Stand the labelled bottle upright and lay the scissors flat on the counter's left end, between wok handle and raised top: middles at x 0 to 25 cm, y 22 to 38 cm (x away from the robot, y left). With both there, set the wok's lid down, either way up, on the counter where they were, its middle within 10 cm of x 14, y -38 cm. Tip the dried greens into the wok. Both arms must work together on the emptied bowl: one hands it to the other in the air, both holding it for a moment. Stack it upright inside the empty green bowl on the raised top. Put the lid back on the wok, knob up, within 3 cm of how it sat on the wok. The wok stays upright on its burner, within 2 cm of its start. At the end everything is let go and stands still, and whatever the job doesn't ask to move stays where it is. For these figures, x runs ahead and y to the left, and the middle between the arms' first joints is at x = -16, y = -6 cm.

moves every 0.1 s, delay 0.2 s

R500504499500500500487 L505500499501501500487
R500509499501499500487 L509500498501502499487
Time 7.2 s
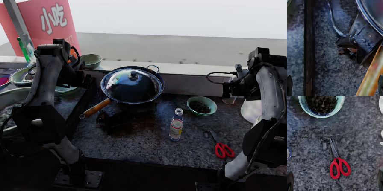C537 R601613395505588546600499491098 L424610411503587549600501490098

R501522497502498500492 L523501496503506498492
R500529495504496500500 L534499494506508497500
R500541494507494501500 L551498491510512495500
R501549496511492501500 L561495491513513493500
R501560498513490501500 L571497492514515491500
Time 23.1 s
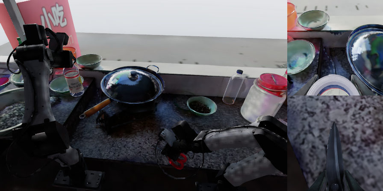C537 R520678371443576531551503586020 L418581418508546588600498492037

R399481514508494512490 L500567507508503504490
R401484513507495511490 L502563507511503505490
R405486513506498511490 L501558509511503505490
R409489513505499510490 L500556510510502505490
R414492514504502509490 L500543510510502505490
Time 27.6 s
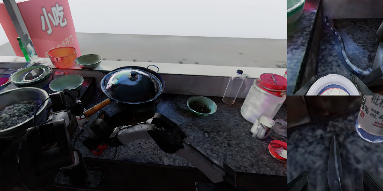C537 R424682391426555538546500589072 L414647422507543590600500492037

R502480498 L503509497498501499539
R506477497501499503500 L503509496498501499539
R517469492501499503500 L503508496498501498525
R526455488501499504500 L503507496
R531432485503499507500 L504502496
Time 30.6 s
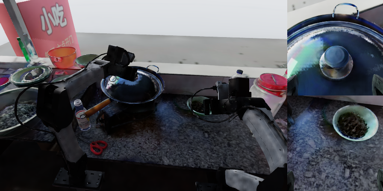C537 R588624399494565576600500508097 L481611448532553579590510457085

R563462506501508500500 L498501498
R563458506503508500500 L498501498
R560459506503508499500 L498502498
R558461506502508500500 L498501498
R545467504502506500500 L498501498
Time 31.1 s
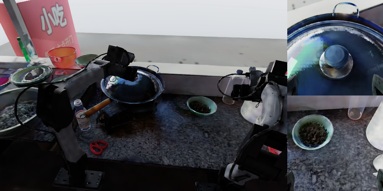C537 R618613404510567574599500486097 L481611448532553579590510457085

R537471502502505500500 L498501499
R520479499502503500500 L498501499
R511483498 L498501498
R500488496 L498501498
R496490495 L498502498
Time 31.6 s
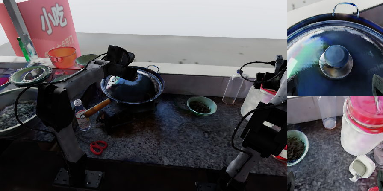C537 R639604407520567572596500473097 L481611448532553579590510457085

R493491495502497500500 L498502498
R493491496502497499500 L498502499
R493490496503497499500 L498502499
R493490497503497499500 L498502499
R493490497503497499500 L498501498
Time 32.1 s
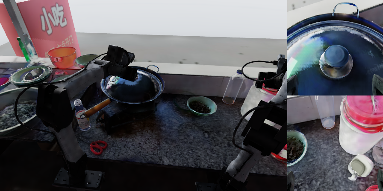C537 R640603406520568571596501472097 L481611448532553579590510457085

R493491497503497499500 L498502498
R494490497503497499500 L499501499
R493490497503497499500
R493490497503497499500
R493490497503497499500
R493490497503497499500 L499501499
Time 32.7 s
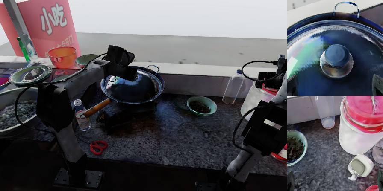C537 R640603406520568571596501472097 L481611448532553579590509457085

R494491497503497499500
R494491497502498499500
R495491496502498499500
R496491496
R496492497
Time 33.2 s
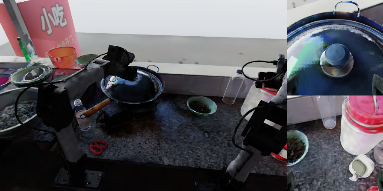C537 R640603406519567571596501473097 L481611448531554578590509458085

R496493497
R496493497
R497493497
R497493497
R497493497
R497494498
R497494497
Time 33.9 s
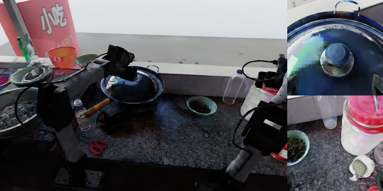C537 R639603406518567572597501474097 L480611448531554578590509458085

R498494498 L502503504
R498494498 L504505509
R498495498 L509511520
R498495498 L513515530
R498495498 L514516533
R498495498 L512515532503501499500
R498495498 L509508524504501499500
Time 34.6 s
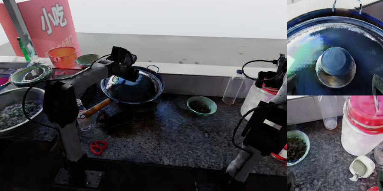C537 R639602406518567572597501474097 L484618455530557576590510458085

R498495498 L507501520505501498500
R498495498 L505497512505501498460
R498496498 L502497508504501499460
R499497498 L502498504502501499460
L502498503502501499464
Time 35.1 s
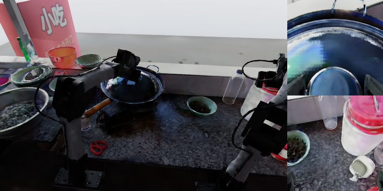C537 R639602406518566572597501474097 L486621461530556578590510458063

L502498503502502499463
L502498503502501499463
L502493503502501499490
L502488503503502498490
L501473503505502498490
L501458502507502497490
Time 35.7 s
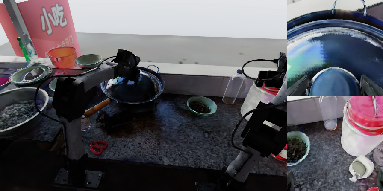C537 R639601405519566573597501475097 L486621461529556578590510458058

L508440495509504496490
L514423490513506493490
L534425476515511491490
L553435461515516490490
L567450446512520490490
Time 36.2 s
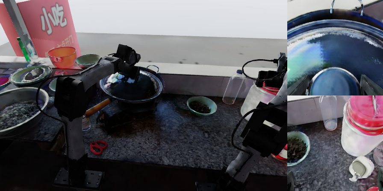C537 R639601405519566573597501475097 L488616459530559575589510456058

L571454438511521489490
L567455438511520487490
L562455442511519486490
L561454446511518485490
L562452448511518484490
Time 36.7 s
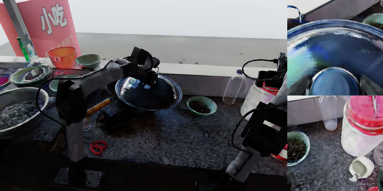C537 R639601405519566573597501475097 L517616433552560561573506432058

L564451448511518483490
L567452448510518482490
L569457451509517481490
L571463455508517481490
L563480465508515481490
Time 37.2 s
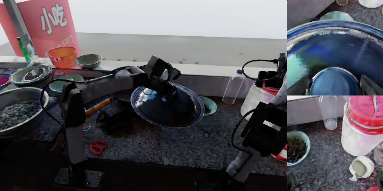C537 R639601405519566573597501475097 L538616410565560546556504417058

L553492472508512481490
L537505484508508480490
L527516493508505482490
L522521499508503482490
L523518501508502481490
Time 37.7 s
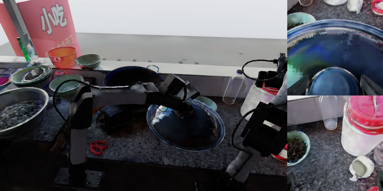C537 R639601405519566573597501475097 L555630391574560531539500408058

R498503503500501501460 L525512500509502479490
R497507505501502502460 L528509499509503478490
R492516511501505506460 L536502499509504478490
R489522516502508509476 L542498501509504478490
R483531526504512513484 L551484503509504478490
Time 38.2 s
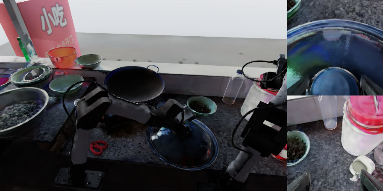C537 R639603406518566572597502474054 L556659388573562529537500407058

R482537532505516515500 L556473504509504478490
R481545538507520518500 L561461505508504479490
R481547543508523520500 L561456506508504480490
R483548545509524521500 L553460505507503482490
R485547548510525520500 L546465505506503483490
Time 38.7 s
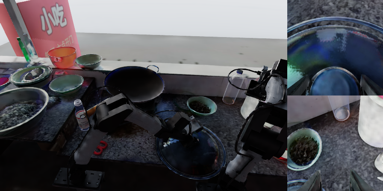C537 R629623416511570570591521464034 L569672386576559526532500405058

R488553549510523518500 L533470505506502485490
R488559548508521516500 L523474506505501485490
R490556543508518512500 L516483506504501489490
R493550540508515508500 L514491505503501493490
R496539534508512504500 L512496504502501495490
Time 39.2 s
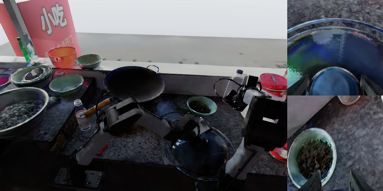C537 R618650431509570571573543448034 L579673386580555526531500405058

R498531529508509501500 L510501504501501498490
R501519522507507499500 L506501502
R502512517506505498500 L504501502
R503505512504504498500 L502501501
R503502508503504498500 L502501501
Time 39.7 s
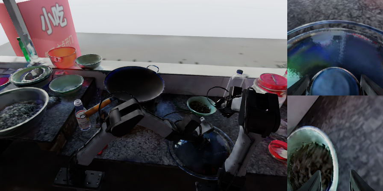C537 R615667440511567573566551444034 L582673387581553526531500405058

R502503505501503498500 L502501501
R501505503500503499500 L502501501
R500506502499503499500 L502501501
R500507501498503499500
R500507501498503499500
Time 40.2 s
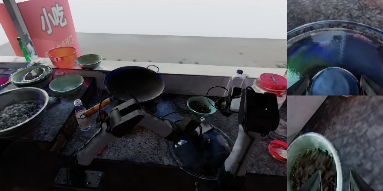C537 R616666442512564576566552445034 L583673387581553526531500405058

R501507501498503499500
R501507501498503499500
R500507501498502499500
R500507501498502499500
R500507501498502499500
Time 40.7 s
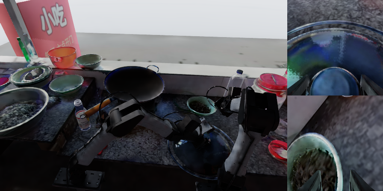C537 R616666442512564576565552445034 L583673387581552526530500405058

R500507501498502499500
R500507501498502499500
R500506501
R501503501
R502500501
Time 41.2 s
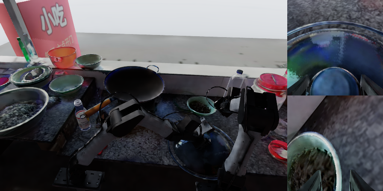C537 R615668442513566574565551444034 L583673387582552526530500405058

R502499501
R501498501
R500498501
hold
R500498501
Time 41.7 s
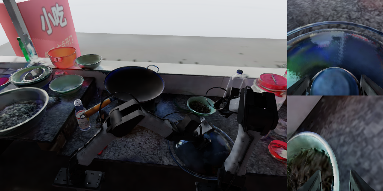C537 R616668442514566574565550443034 L583673387582552526530500405058

R500498501
R500498501
R500498501
R498502502 L499500499500500500528
R497506504 L499500500500500500528
R493515506 L499500500500500500525
R490523508 L498499501
R488527508 L494496500
R488529507 L490492499
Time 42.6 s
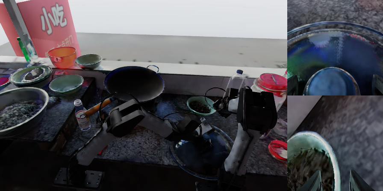C537 R615670443514566574565550443034 L584673386582552524528500404085

R491523505 L478481496
R494518504 L466470492499497501500
R498509502501502500466 L451453487499497501500
R500505500501502500466 L444437485500497499500
R501504498500501500485 L438422488500495498500
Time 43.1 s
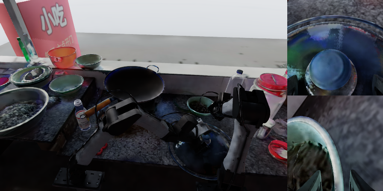C537 R610679447513566574565550443015 L575672383581554523527501404085

R500504497500501500493 L434418492500493497500
R500504497500501499492 L429423499499490499500
R500505497500501499492 L422435507498486503500
R501499498 L418445514497483506500
R501494498 L415451515496482508500
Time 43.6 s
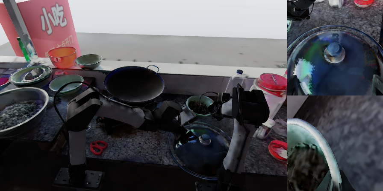C537 R610679447514565574565551443008 L554644379583550525529500404085

R501480497 L412456516494481508500
R501465497 L411458516493480508500
R500441496500499499492 L410457519491478506500
R498417500503497499492 L410454520490477503500
R493393503507492499492 L408457523488475500465
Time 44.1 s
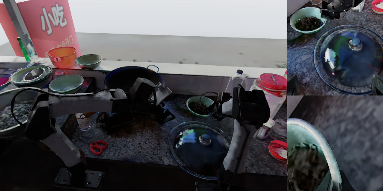C537 R610679444514569571564548440008 L526622386576553538546499411085

R488378504511488500492 L407462523486474499465
R478378499511483501492 L409469523483473496481
R468386493508480502492 L411473522481473494500
R450404493505476502492 L416479521479473491500
R435417496503474503492 L421481519479473489500
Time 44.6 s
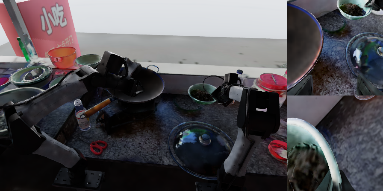C537 R608647444510569572570547446008 L493603403561556556573488432051

R416436503503472503492 L437488515480478489500
R406450508504472504492 L449493510481482490500
R406466514503474504492 L467497501485488492500
R409477518502476504492 L478496495489491494500
R414472523508479498492 L489498489493495496500
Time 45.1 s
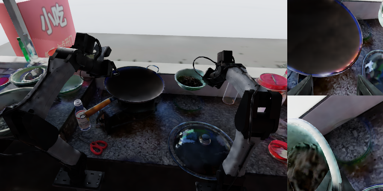C537 R582623447488568572583547469008 L464595418548561563588468464051

R417461527515481493492 L493497489495496497500
R432448530526486485492 L494497490497497498500
R448439534535492478492 L495496491498497499500
R463437534541497474492 L495496492499497499500
R469434537545499472492 L495496493499497499500
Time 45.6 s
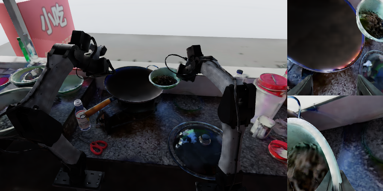C537 R548622456476568569593538496008 L462595418548564560588463470051

R467430536548501472492 L495496493499497499500
R462426533550501472492 L495496493499496499500
R458425524550501473492 L495496493499496499500
R458426517550501475492 L494496493499496500500
R463432507549502477492 L494496493499496500500
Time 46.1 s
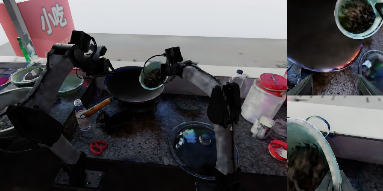C537 R530615466491545589599494513008 L462595418548564560588462470051

R467436500548503478492 L494496493499497500500
R470439492546503480492 L494496493499496500500
R471439486546502482492 L494496493499496500500
R474440480545501484492 L494495493500496500500
R477442475545501486492 L494495493500496500500
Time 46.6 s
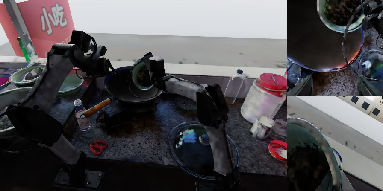C537 R511611468493510599586450511008 L462595418548564559588462470051

R480446471543501487492 L494495493500497500500
R481452467541500488492 L494495493500497500500
R482456466538500489492 L494495493500496500500
R482460465536498490492 L494496493499496500500
R486461470530497493492 L494495493499496500500
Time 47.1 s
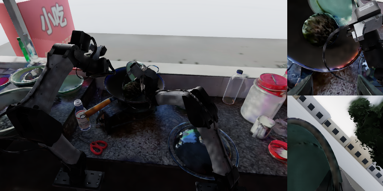C537 R498609463487478597567426492008 L462595418548564559588462470051

R490464473525497496492 L494495493500496500500
R497464479519497500492 L494495493500496500500
R500466482516497503492 L494496493500496500500
R504468487511497506492 L494496493500497500500
R506470490507497508492 L494496493500497500500
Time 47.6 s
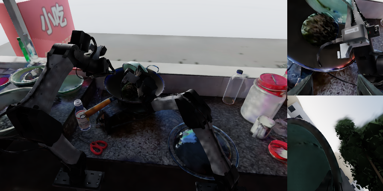C537 R493606458482461590555420476008 L462595418548564559588462470051

R514469496501497513492 L494496493500496500500
R522466502495497518492 L494496493499496500500
R535460509487498525492 L494496493499496500500
R546449513483499532492 L494496493500496500500
R559443513479500538492 L494496493500496500500
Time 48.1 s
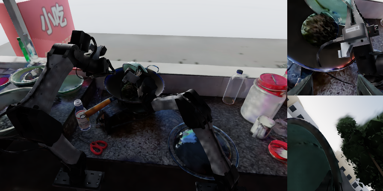C537 R493609460484466593559421482008 L462595418548564559588462470051

R565443511477501542492 L494496494500497500500
R567454504475502545492 L494496493500497500500
R567467498473502545492 L495496493500496500500
R562481490471502545492 L498496497499496499500
R555490486470501545492 L500497500499495499500
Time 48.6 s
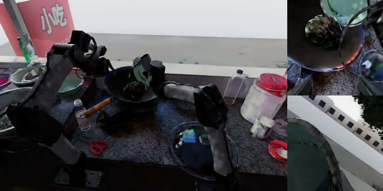C537 R517604467498500600585448502008 L462595418548564559588462470051

R541493478471501545492 L508498510498493498500
R529492470471500545492 L515498519498491497500
R513490459472501546492 L526497533498488495500
R500487450472502546492 L530496543498485494500
R490485445473502545492 L534495549498483493500
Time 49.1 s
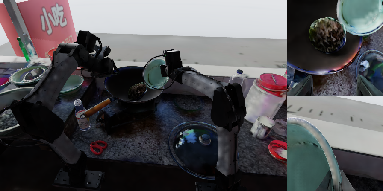C537 R537612464501537593599487504008 L467598422549566557587460473051

R487486444473503544492 L534494552498481492500
R488485450477504538492 L527492545499482493500
R491482457481504534492 L520491538500483493500
R493476468488504527492 L509489525500485495500
R494471476494503522492 L503488517501488496500
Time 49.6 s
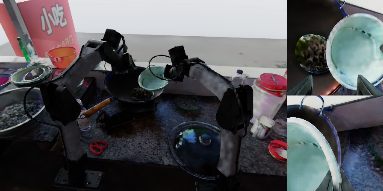C537 R534618447484565574595531493008 L486601439547567557587453485051

R495467485500501516492 L497488508501490497500
R497464491504501512492 L494491502501492499500
R498462494507500510492 L493492500501494500500
R498461496508500509492 L493492499502495500500
R499461497508500509492 L493492499501495500500
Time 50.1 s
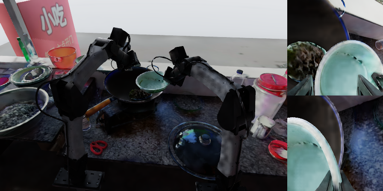C537 R532621440477573565589542483008 L489601445545566560586449492051

R499461497508500508492 L493493499501495500500
R499461497509500508492 L493493499501495500500
R498461497509499508492 L493493499501495500500
R499462498509499508492 L493492499501495500500
R499462498509500508492 L493493499501495500500
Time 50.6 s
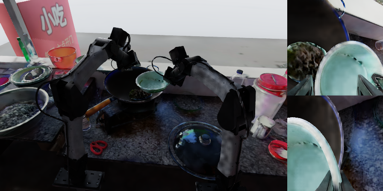C537 R532620440477573564589543483008 L489600445545566560585449492051

R498462498509499508492 L493493499502495500500
R499462498509499508492 L493493499502495501500
R499462498509500508492 L493493499501495501500
R499462498509500508492 L493493498501495501500
R499462498509500508492 L493493498501495500500
R499462498509500508492 L493494498501496500500
R499462498509499507492 L493494498501496500500
R499462498509499507492 L493494498501496500500
R499464499509499507492 L493494498501495500500
R499469500508500506492 L493494498501495501500
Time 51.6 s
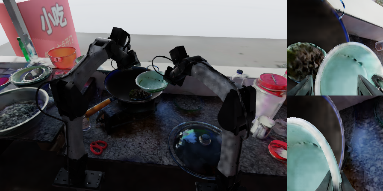C537 R532618440476572565588544484009 L489600445545566561585449492051

R499474501507500506492 L494494498501496501500
R498475501506500505492 L494494498501497500500
R498476501506500505492 L495494497501497500500
R498475501507500505492 L495494497501497500500
R499477501506500505492 L495494497501497500500
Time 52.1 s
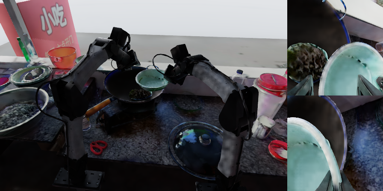C537 R532617439475571566588545484009 L489600446544566561586449493051

R499477501506500505492 L495494497501497500500
R499477501506500505492 L495494497501497500500
R499477501506500505492 L495494497
R499477501506500505492 L496494497
R499478501506499505492 L497494496
R499479501506499504492 L498494496
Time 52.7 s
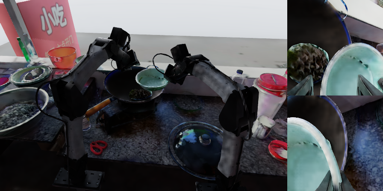C537 R532616439475571566588546484009 L488600446543566562586449495051

R498480501506500504492 L499496496
R499481502506500504492 L499497497
R499481502506500504492 L499496497
R500482502505500504492 L499496497
R499482502505500504492 L499496497
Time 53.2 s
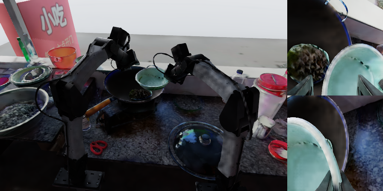C537 R532615439474570567587546485009 L488600446542566563586449495051

R499483502505500504492 L499497497
R499483502505500504492 L499497497
R499486502504500503492 L499500496
R499490501503500502492 L500504496
R499493501502500501492 L502516495502500499500
R499497501501500501492 L505525496504500497500
R500496501 L510531498505500496500
